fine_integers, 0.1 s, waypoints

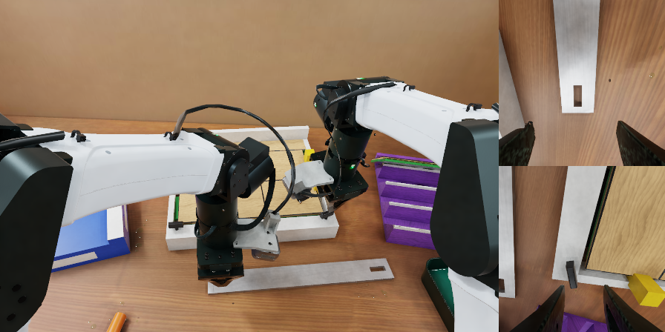R 418 -147 90, 7 1 -100, 93 36 7, 36. L 279 52 70, 0 0 -100, -99 -14 0, 68. Camera -19 8 590, 72 0 -69, 3 -100 3
41784,-14680,8989,17453,25522,733,3604,27900,5224,7035,23661,-20604,-27,6800

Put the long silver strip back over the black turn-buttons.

40875,-14992,6690,17626,25872,24,3548,27923,5172,7036,23684,-20598,-18,6826
